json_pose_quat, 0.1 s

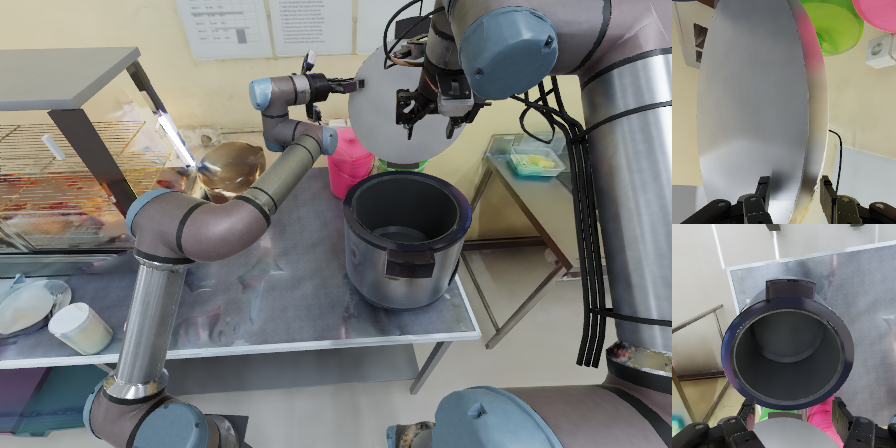R 452 -167 619, 36 -7 -93, 4 100 -6, 69. L 847 -32 562, 54 -84 -9, 81 55 -21, 46. Camera -85 -9 916, 69 3 -72, 4 -100 0
{"right": {"position": [0.452, -0.167, 0.619], "rotation": [0.185, 0.014, 0.982, -0.032], "gripper": 0.069}, "left": {"position": [0.847, -0.032, 0.562], "rotation": [0.555, 0.282, 0.683, -0.382], "gripper": 0.046}}

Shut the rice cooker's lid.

{"right": {"gripper": 0.070}, "left": {"position": [0.846, -0.032, 0.564], "rotation": [0.555, 0.283, 0.682, -0.383]}}
